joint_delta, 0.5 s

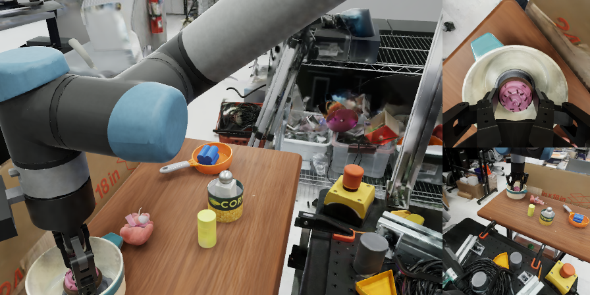R joints -176 -59 97 -127 -90 -49, 616 181 50, 0 0 -100, 80 -60 0, 46. Camera 305 454 461, 31 -81 -50, -93 -36 0

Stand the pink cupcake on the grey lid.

R498501505495500498460
